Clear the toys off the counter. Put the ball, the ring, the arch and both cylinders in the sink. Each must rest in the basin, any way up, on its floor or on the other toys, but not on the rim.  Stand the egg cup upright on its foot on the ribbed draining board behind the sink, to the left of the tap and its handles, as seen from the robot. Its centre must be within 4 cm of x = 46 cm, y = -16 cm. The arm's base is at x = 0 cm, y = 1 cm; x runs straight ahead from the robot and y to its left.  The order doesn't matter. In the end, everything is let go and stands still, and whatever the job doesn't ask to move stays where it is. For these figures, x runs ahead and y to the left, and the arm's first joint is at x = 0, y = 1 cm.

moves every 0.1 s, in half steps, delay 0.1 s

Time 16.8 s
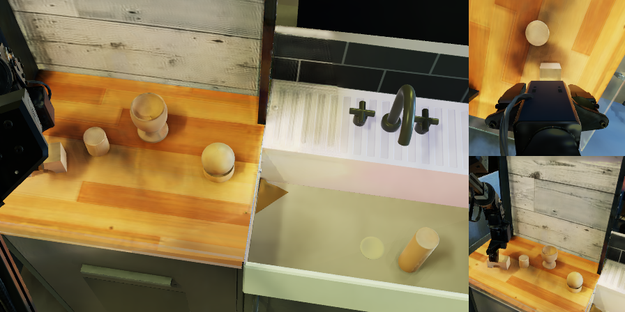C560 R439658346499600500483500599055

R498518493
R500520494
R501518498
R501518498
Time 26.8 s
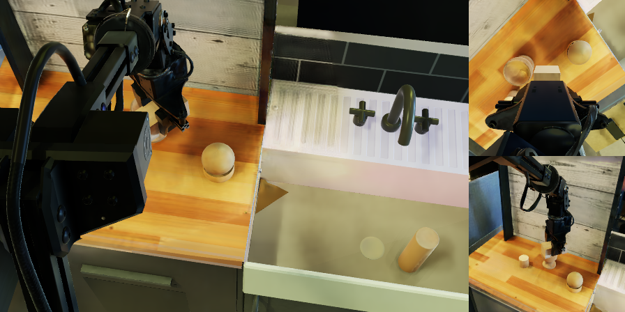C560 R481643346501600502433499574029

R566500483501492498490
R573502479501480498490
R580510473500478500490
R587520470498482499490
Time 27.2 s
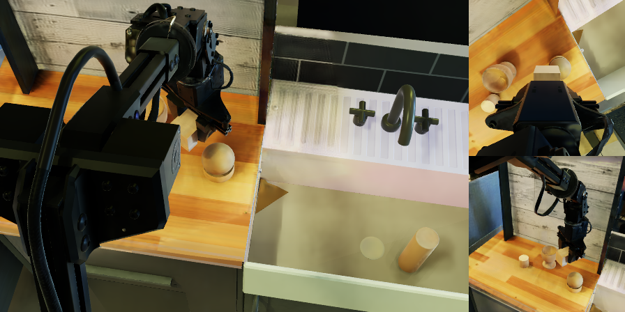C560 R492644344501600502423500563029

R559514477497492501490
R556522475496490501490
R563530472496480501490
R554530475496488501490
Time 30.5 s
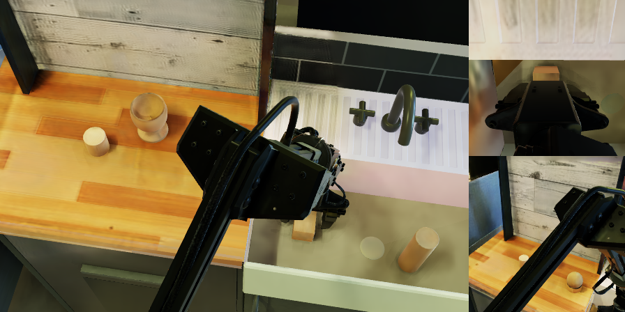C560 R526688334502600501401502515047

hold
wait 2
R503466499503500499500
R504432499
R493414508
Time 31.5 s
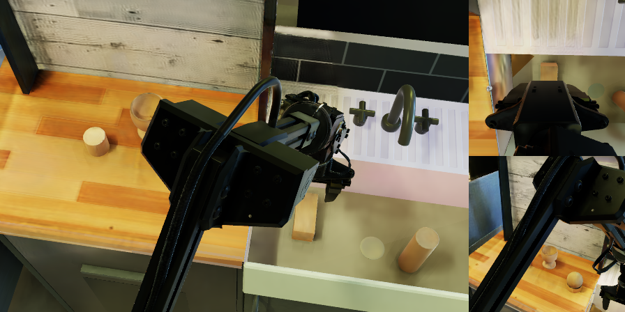C560 R524669337503600503401502514047

R441406530503502499510
R434412519500502500506
R428416512
R421440508500500500500
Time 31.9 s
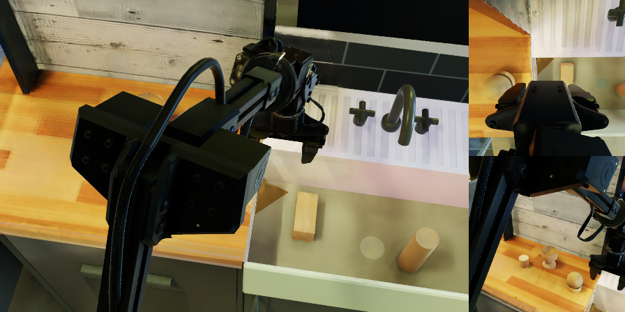C560 R514652342502600504401502517055

R423464507
R440482502
R454506498
R465522496497500503500
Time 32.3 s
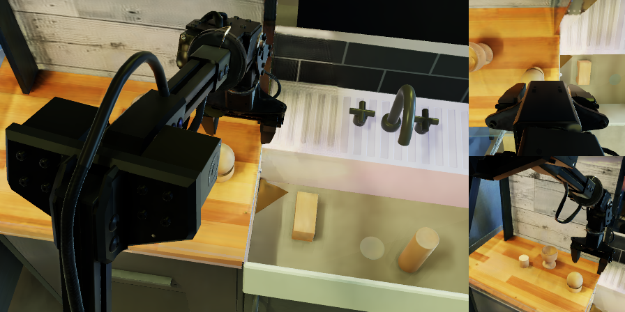C560 R502645343502600505402501517055

R470528496
R476522496
R482522496496500499500
R491522497
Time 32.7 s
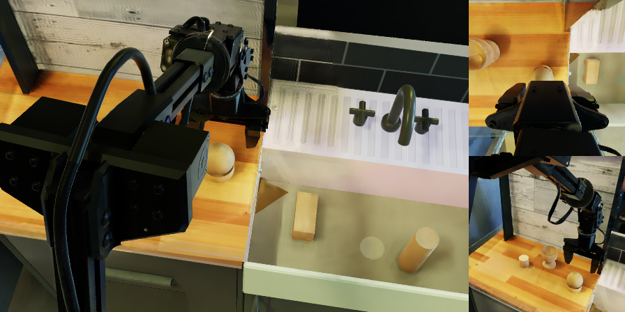C560 R498648343501600503402501517055

R491524495
R493522495
R495520496
R493520495
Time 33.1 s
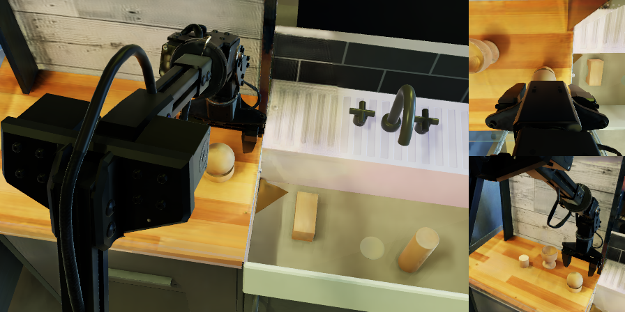C560 R497651343501600503402501517055

R493514495
R493510495
R494506494
R493506495
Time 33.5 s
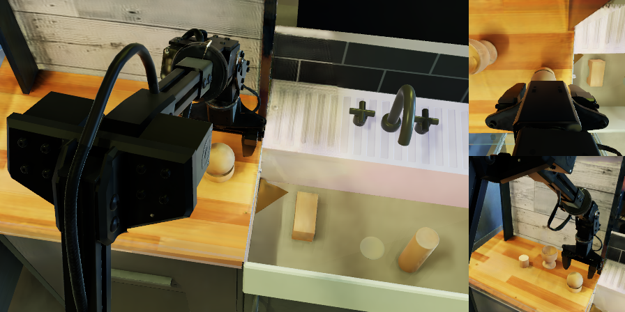C560 R497652343501600503402501517055

R493504495
R494504498
R496502499
R496502499
hold
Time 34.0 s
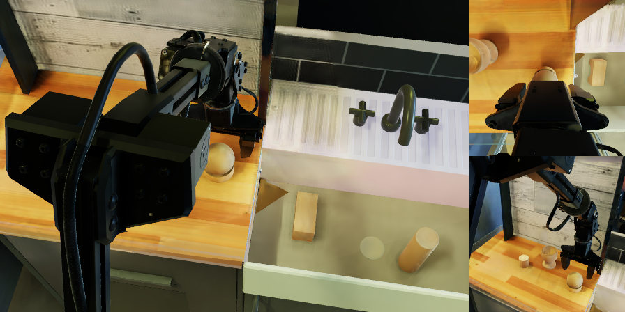C560 R497653343501600502402501518055

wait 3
R499508502
R497514508
R497526503
R497528503
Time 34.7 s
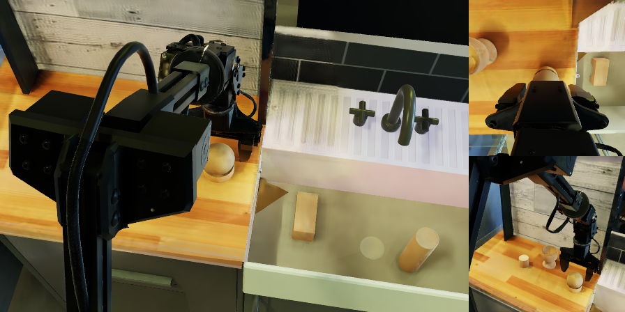C560 R496655343501600502402501518055

R500524500
R500520500
R500518500
R501510498
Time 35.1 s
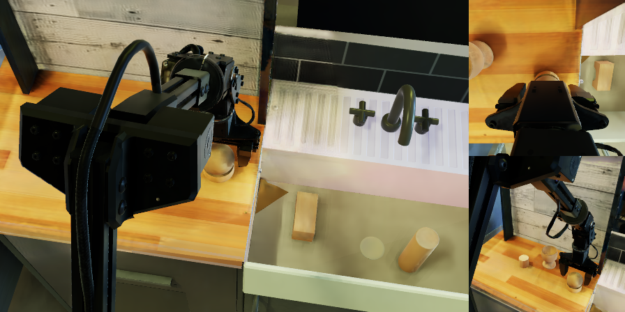C560 R496660343501600502402501518055

R500510500
R500512500
R501516498
R500514500
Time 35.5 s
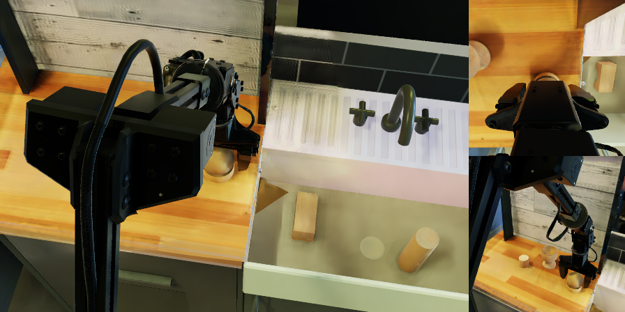C560 R496662343502600503402501518055

R501508498499500502473
R499502497499500502473
R502498501500500500483
R502498501500500500489
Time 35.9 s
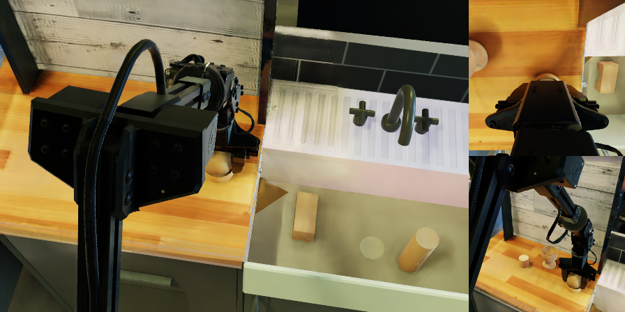C560 R496663343501600502402501518040

R501498503500500500489
R500500500500498500489
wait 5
R504464506504502499490
R508430513510502497490
R530428494507504498490
R552434474505506498490
R562466452501506498490
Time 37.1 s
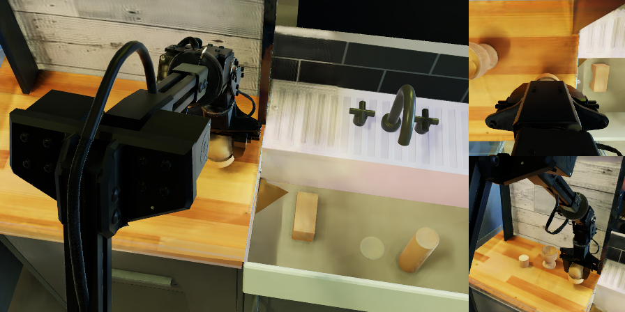C560 R497654344502600506401501517040

R569488444500506500490
R548496462
R542512464
R544530460500500500490
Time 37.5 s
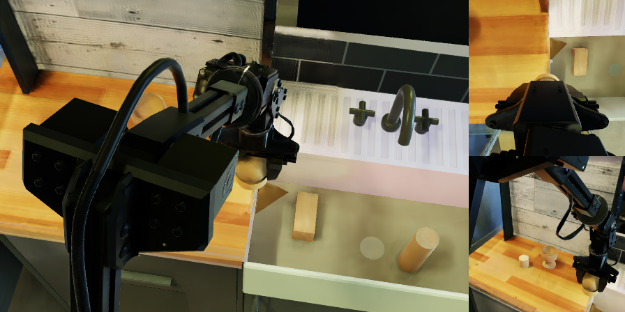C560 R507653334503600504402502517040

R539532461
R543536458497504501490
R540546455
R537544456495504502490
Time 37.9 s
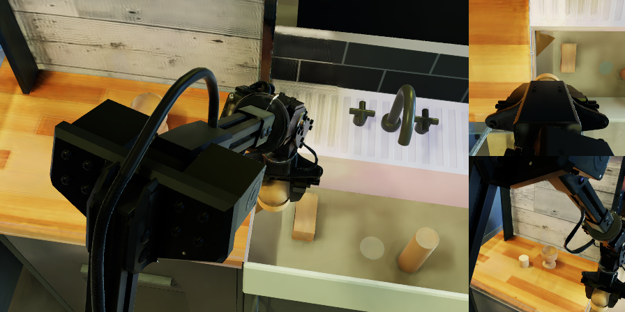C560 R514658329503600504401503515040

R534548457495504502490
R531556460
R527560459497504503490
R527564467
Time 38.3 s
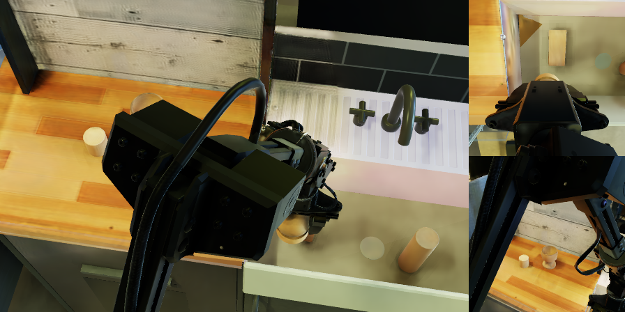C560 R520668322503600503401502515040

R528564480500504500490
R520544486
R515538495
R515538501503502499490
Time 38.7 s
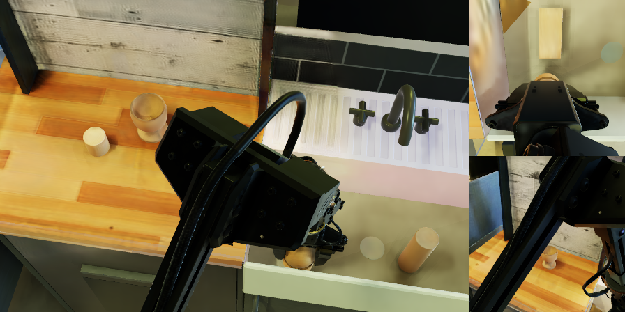C560 R522679317501600500401501515040

R513536505
R509524499
R511518500
R510518501
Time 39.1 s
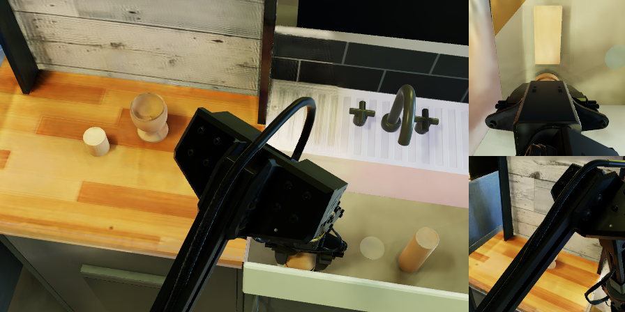C560 R523685318501600500401501515040

R508520501
R508514501
R503510499503500499517
R495510496500500500517
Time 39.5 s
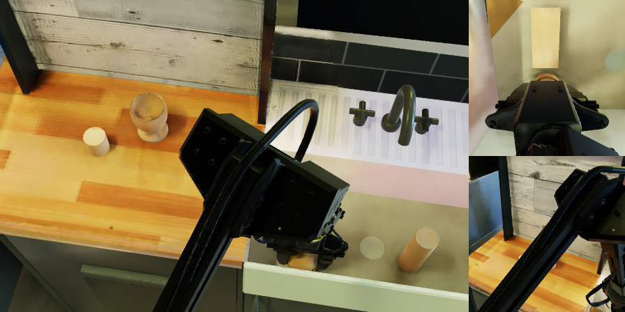C560 R524686319502600502401502515042

R488510492497500503513
R489506494
R493504495
R495504496
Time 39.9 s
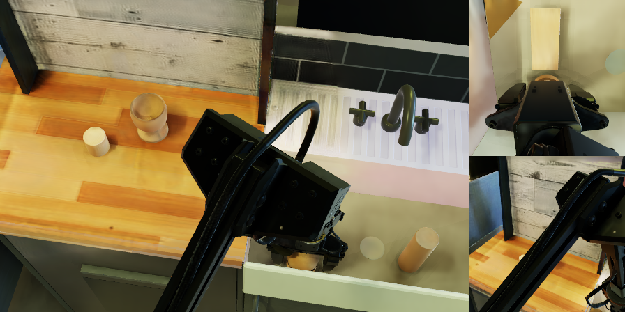C560 R524687319502600502401502515055

R496504494
R496504494
R497504497
R496504494
R498504495
R497502497
R497502497
R497502497
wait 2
R507466505503498499500
R513432511506500496500
R508414524506498494500
R500408536506496494500
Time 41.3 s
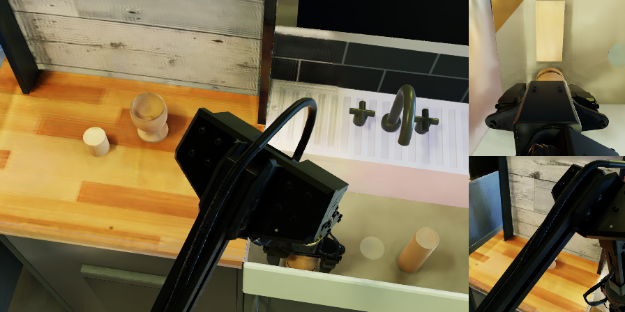C560 R523683318501600501401501515055

R489400554508500494500
R481392576511500493500
R467394586511498493500
R458400587511496493500
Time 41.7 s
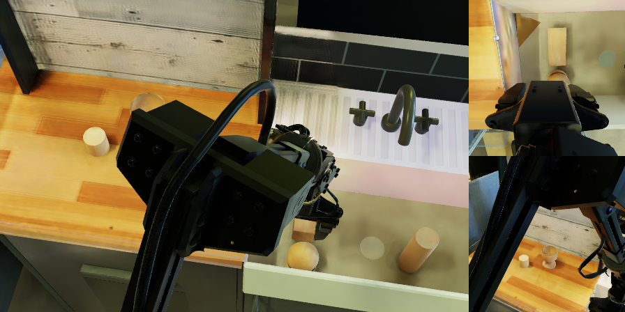C560 R519667325500600502402500519055

R447416577508496494500
R439430570508496496500
R434456559505496498500
R435478551503496499500
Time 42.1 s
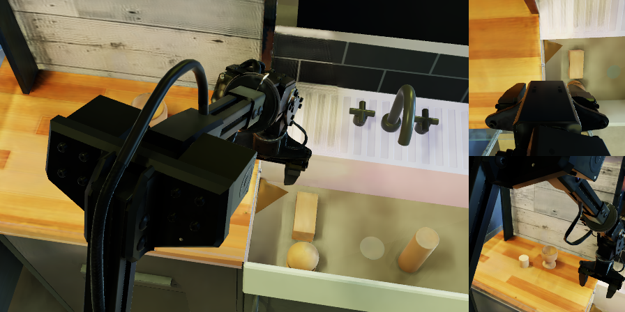C560 R508654336500600504402500520055

R456488535
R469502527501496498500
R476514521
R477518517499498497500
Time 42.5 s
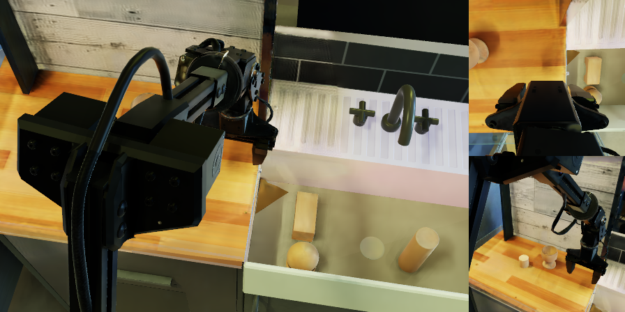C560 R500654341500600503402499520055

R479512516
R490502516
R497502516
R503502516505498498500
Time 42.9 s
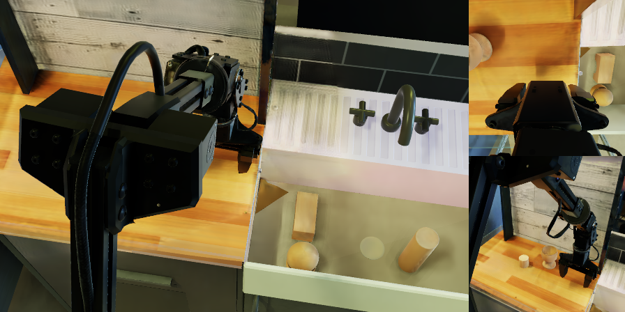C560 R496658341499600499402499519055

R504504514
R504504514
R501504515505498498500
R501504515505498498500
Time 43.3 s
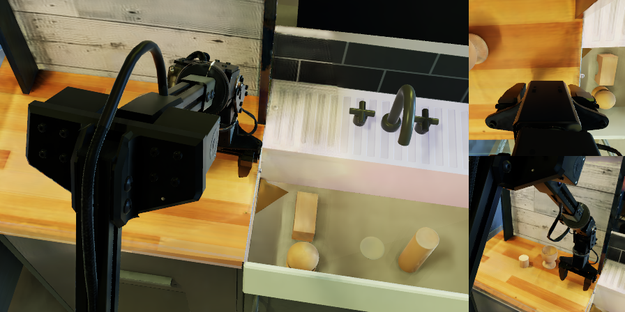C560 R496661341499600499402499520055

R503498516505498498500
R503492516505498498500
R500488517507498498500
R503486516508498496500
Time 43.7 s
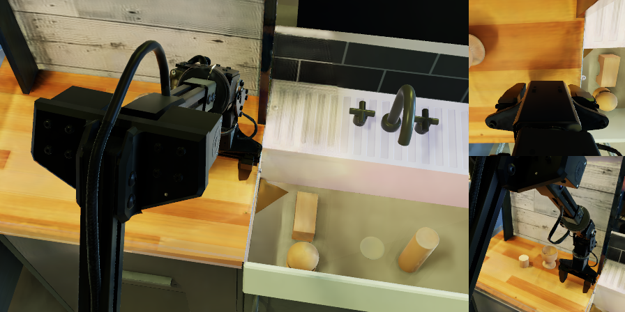C560 R496663341499600498402499520055

R503488516506498496500
R501488515505498498500
R502490513
R500494506
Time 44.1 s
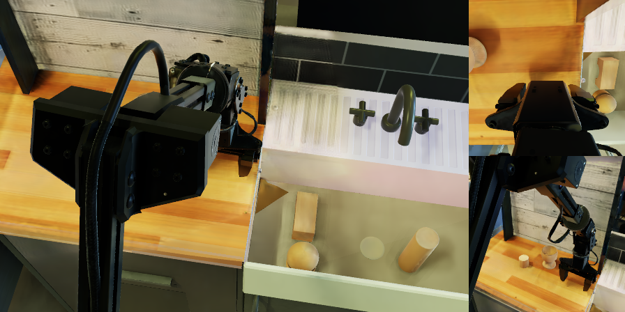C560 R496663342499600500402499519055

R501496503
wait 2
R484470509504502499500
R466440518509502499500
R443422522509508499500
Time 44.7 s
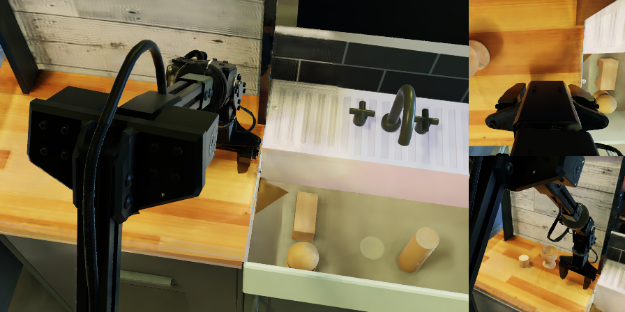C560 R495660343500600502402500520055

R427422519504518499500
R417432519502522501500
R414440520502522501500
R416466521501518503500
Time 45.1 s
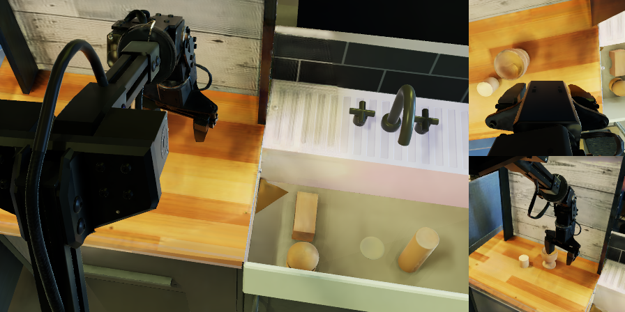C560 R482646347500600505407499536055

R418490522499516502500
R443504511497510501500
R444518508497502501500
R442532503494504500500
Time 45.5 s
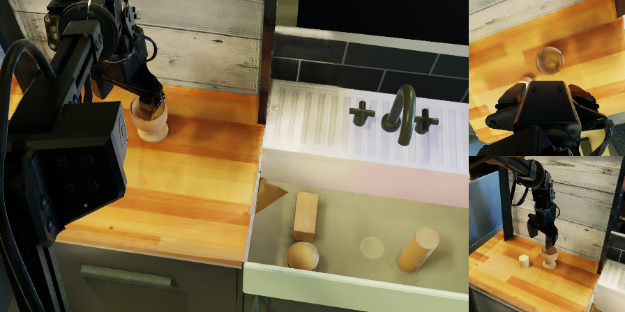C560 R469642352499600507411496546055

R447530505494504500500
R453536500
R466538499
R475534499496498501500
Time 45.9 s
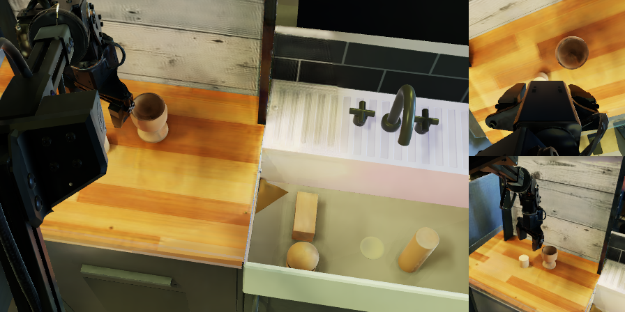C560 R460648352499600503412498548055

R480528501
R487520502
R492520499
R496518501
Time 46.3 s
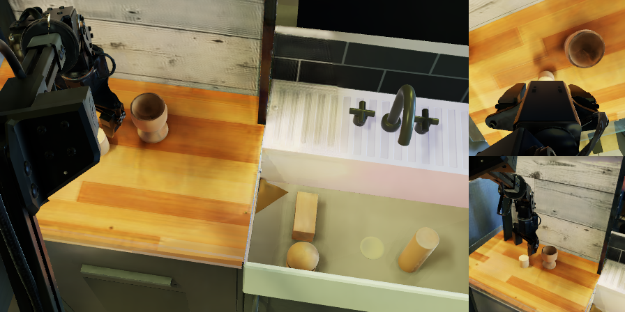C560 R457653352500600501412499547055

R498518499
R499520496
R499520496498502499500
R499518496
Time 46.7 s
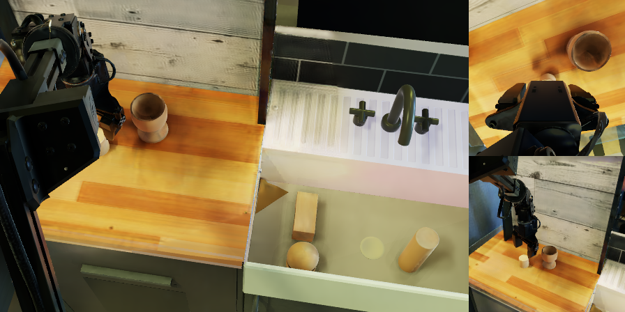C560 R456656353499600502412499547055

R501512496
R499506497
R501504498
R501506496
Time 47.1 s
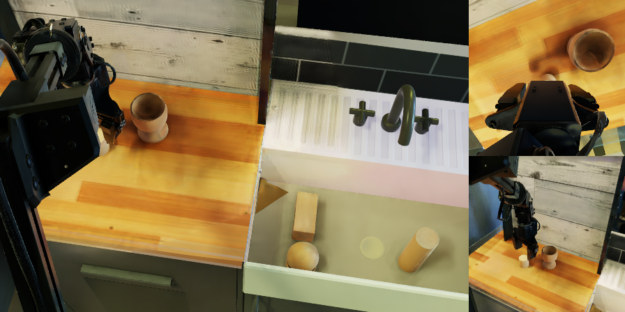C560 R456657353500600501412499547055

R501504496
R501504498
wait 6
R498512495
R495524490
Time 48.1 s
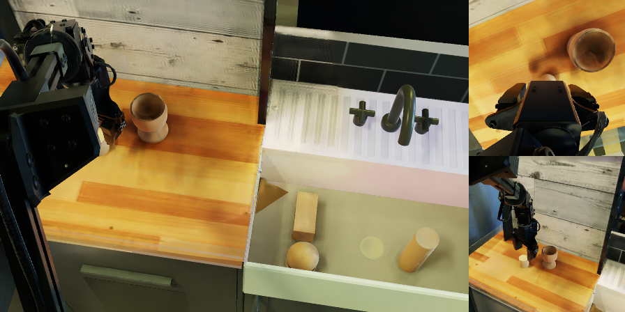C560 R456657353500600502412499547055

R494520492
R496520492
R499520497
R498520499
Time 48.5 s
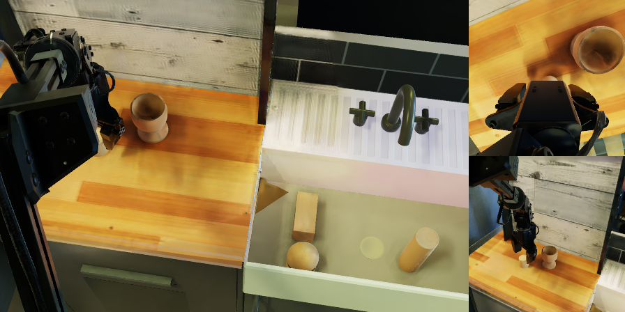C560 R455661352500600502412498547055

R500518500
R499512502
R500512500
R499512502
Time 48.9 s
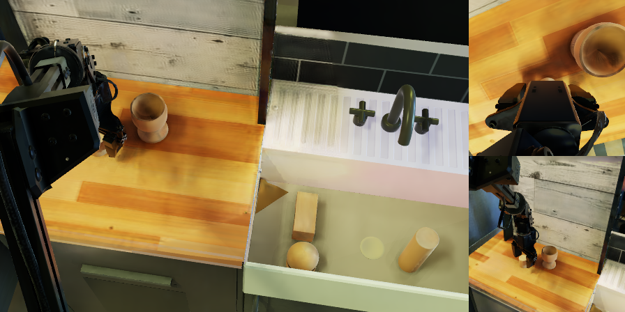C560 R456664352500600501412499548055

R497510501
R497506501500500500462
R499500504500500500462
R497498503500500500474
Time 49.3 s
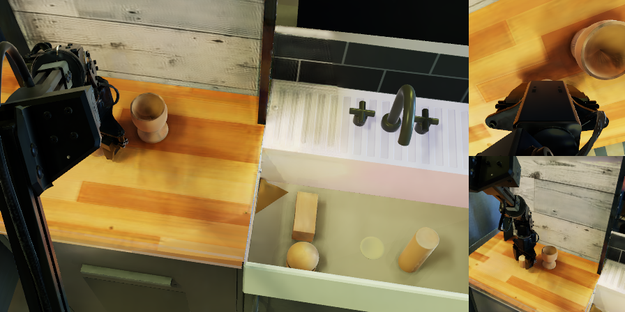C560 R456666352500600500412500548036

R499500502500500500490
R497498503502500501490
R499498502500500500490
hold
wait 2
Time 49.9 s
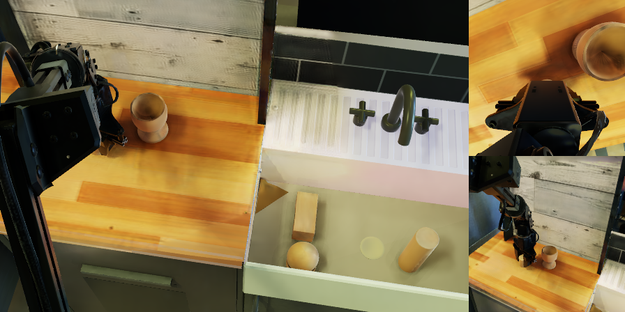C560 R455666352500600501412500548028

hold
R507470498502502501490
R510442495
R536438487502504501490
R563442478502508501490
R576462466500508500490
R584472462500508500490
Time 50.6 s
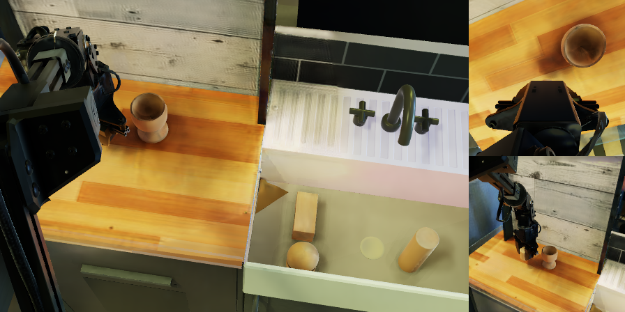C560 R462655349500600503413498549028

R566480470500506500490
R565488472502506501490
R573494469502506501490
R559496472500508500490
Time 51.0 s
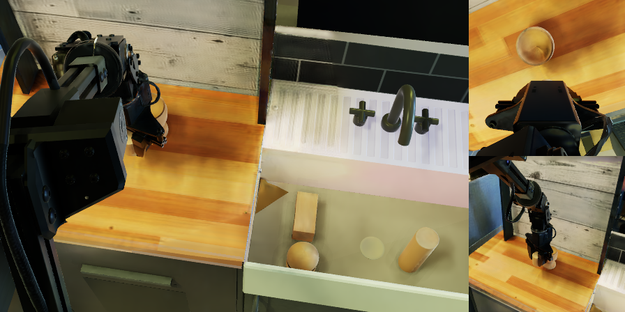C560 R471653343500600502413499549028

R562498475500508500490
R566502470500506500490
R576504466500508500490
R580506465500510500490
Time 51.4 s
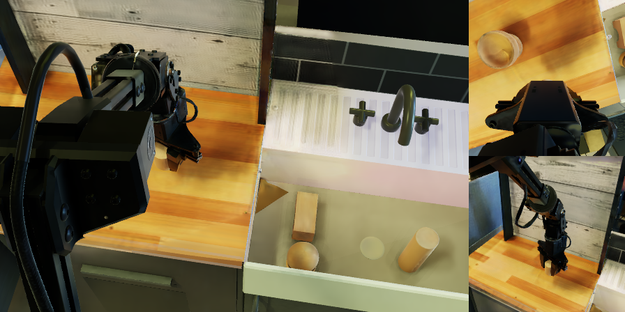C560 R482653339501600502414500551028

R579512464499510502490
R576518466497510501490
R577522464496510501490
R573526462496510501490
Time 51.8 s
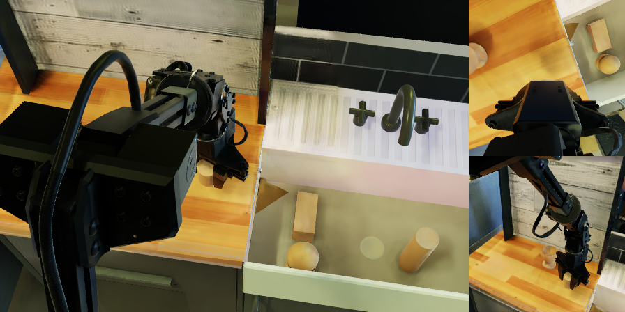C560 R495655334502600502415500553028

R573528467497510501490
R575528469497508503490
R578526473499510502490
R581522476502510501490
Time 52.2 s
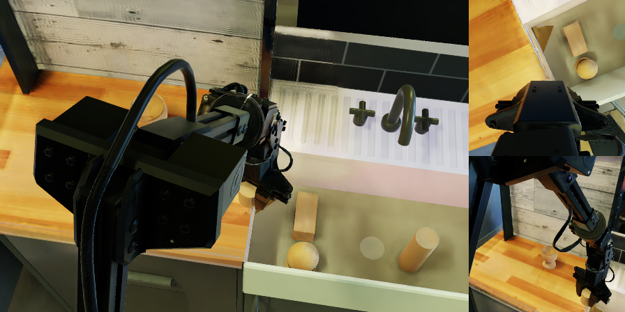C560 R508660329501600500416501555028

R582524478503510499490
R583526475501512498490
R554520479500508500490
R552522478499508502490
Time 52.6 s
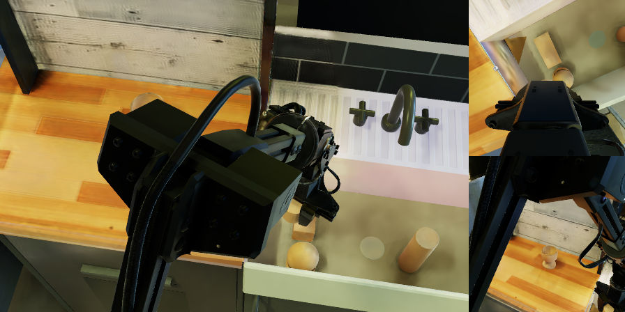C560 R522664325502600501419501559028

R562528475500506500490
R553524476500506500490
R554528473499508502490
R561536473500506500490
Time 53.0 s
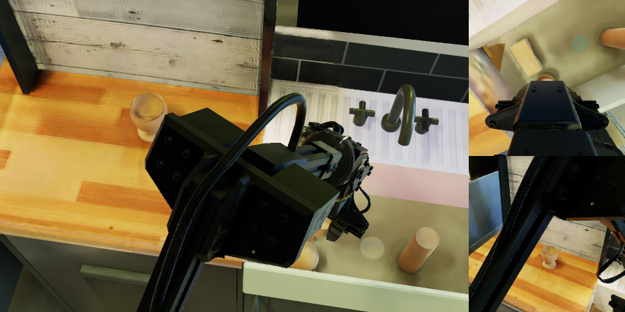C560 R529668323502600500420501560028

R553534476500508500490
R548542473499508502490
R547548476
R535538479
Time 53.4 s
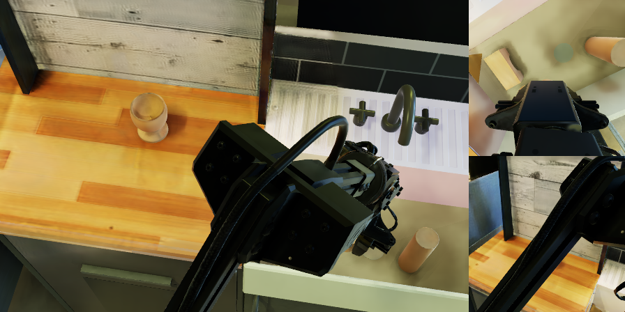C560 R539676320502600500421501561028

R523538483
R517538489
R512540489
R512528489500504500490
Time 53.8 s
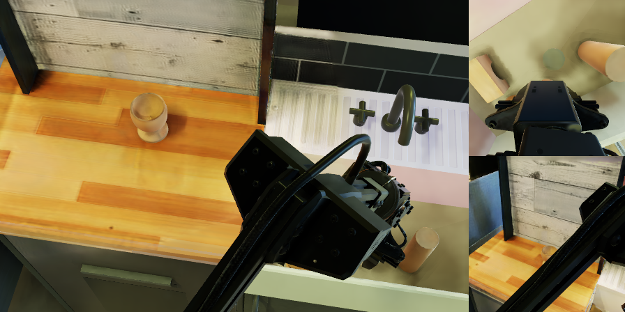C560 R542682319501600500422501562028

R510522491
R509520493
R507520492
R506518494
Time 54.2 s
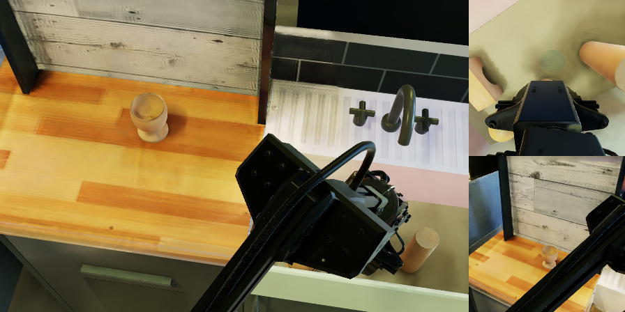C560 R542687318501600500422501562028

R505510498502502501520
R499504502502498501520
R499500502500498500515
hold
